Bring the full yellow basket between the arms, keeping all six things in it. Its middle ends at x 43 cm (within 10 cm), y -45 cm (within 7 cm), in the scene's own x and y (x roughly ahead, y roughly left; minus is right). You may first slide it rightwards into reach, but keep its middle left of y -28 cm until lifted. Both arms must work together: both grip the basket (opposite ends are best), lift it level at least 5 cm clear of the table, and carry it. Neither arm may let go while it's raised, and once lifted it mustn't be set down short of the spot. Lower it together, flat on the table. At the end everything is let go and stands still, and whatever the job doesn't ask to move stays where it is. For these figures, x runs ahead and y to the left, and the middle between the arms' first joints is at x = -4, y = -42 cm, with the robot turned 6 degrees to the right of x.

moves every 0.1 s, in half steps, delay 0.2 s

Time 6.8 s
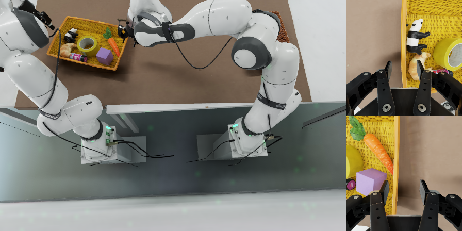C574 R442731417463593506591538483053e567642357 L335734442530595494593469479052e376634349

R471508510
R472510511
R472512511
R474508512
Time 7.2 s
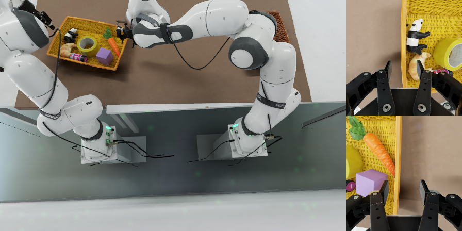C574 R440733417463593506591538483053e565644358 L335734442530595494593469479052e376634349

R477504512
R479500511
R479498511
R482496510
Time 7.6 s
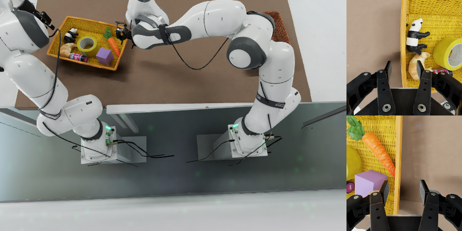C574 R439735417463593506591538483053e564645359 L335734442530595494593470479052e376634349

R482496510
R482496510
R482498510
R482498510
R482498510
R482498510
R483498509
R484498507
R488500504
R492498505
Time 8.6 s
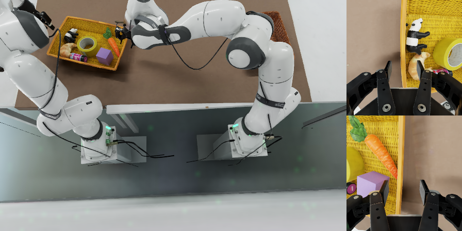C574 R438734418462592507591538483053e564646359 L335734442530595494593469479052e376634349

R495498504
R495498504
R495498504
R495498504
R496498502
R496498502
R496500502
R496500502
R496500502
R496498502
R496498502
R488514504 L504518500
R481530508 L510534503
R473548510 L515554502
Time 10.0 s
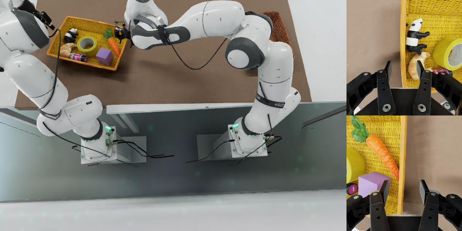C574 R437734418462592507591539483053e563647359 L335734442530595494593470479052e376634349

R466562510 L521566501
R466562510 L521566501
R468556511 L517564503
R475538511 L511550504
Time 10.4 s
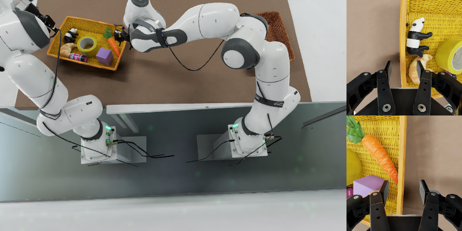C574 R435741419462592508591538483053e560650361 L337740441529596494593470479052e376634349

R480522509 L507540509
R489506507500502500460 L501526510499502497460
R492496505500502500460 L500518512499502497460
R495492504500502500460 L497514512499502497460
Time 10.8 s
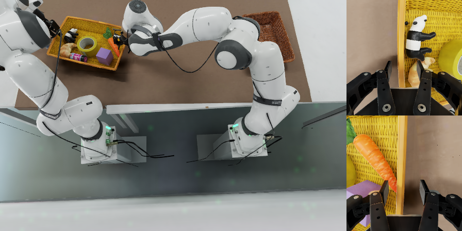C574 R431748420462592507591539483052e557655363 L339746440529596494593470480051e376634350

R499494502500502500466 L497514512499502497466
R501496503500502500483 L498514511499502497480
R499494502500502500487 L504512509498502496488
R499494502500502500487 L504512509498502496488
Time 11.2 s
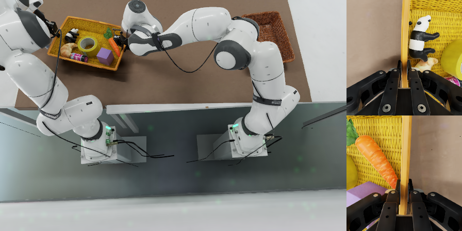C574 R431748420462592507591538482013e556655363 L339746441528596494594471480013e376634350

R499494502500502500487 L504512509498502496488
R499494502 L504512509
R499494502 L504512509
R499494502 L504512509
R499494502 L504512509
R499486502 L504502509
R499476502 L503492507
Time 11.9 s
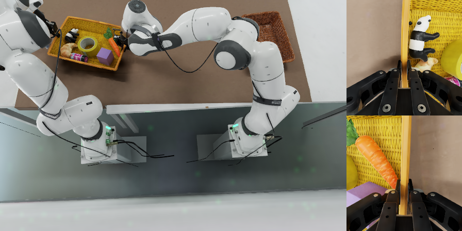C574 R431748420462592507590538482013e556655363 L339746441529596494594471480013e376634350

R499458502 L503472507
R499438502 L504452505
R498418499 L503428502
R498404496 L503412499
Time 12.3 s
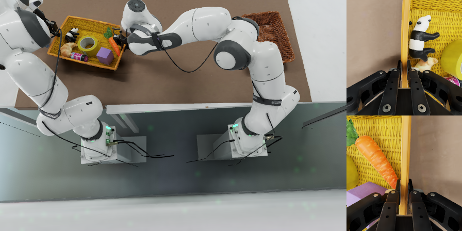C574 R431747421463593508591538481013e556655363 L339746442529595493593470480013e376635351

R499396495 L502402492
R498394492 L503396488
R499406490 L501402482
R498420487500496504490 L501412479
